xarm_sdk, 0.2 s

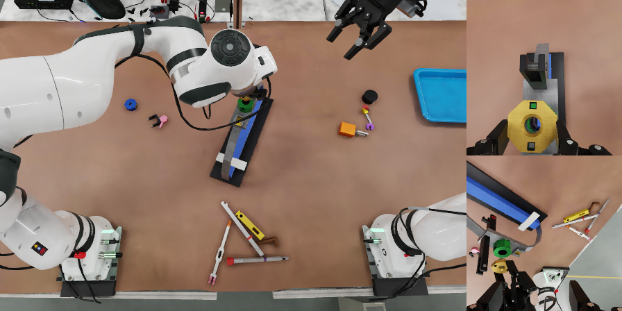R 409 -232 496, -37 52 -77, -90 -39 17, 69. L 390 -4 324, 34 -12 -93, -38 -93 -2, 51. Camera -88 36 1046, 36 0 -93, -1 -100 0
right.set_servo_cartesian([409.0, -231.8, 496.1, 167.2, 37.9, -74.6])
right.set_gripper_position(674)
left.set_servo_cartesian([390.1, -3.8, 323.8, -178.8, -21.2, -22.5])
left.set_gripper_position(490)

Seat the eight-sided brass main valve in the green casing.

right.set_servo_cartesian([409.0, -231.8, 496.0, 167.3, 37.9, -74.5])
right.set_gripper_position(678)
left.set_servo_cartesian([389.5, -6.1, 316.7, -179.9, -22.5, -21.0])
left.set_gripper_position(102)
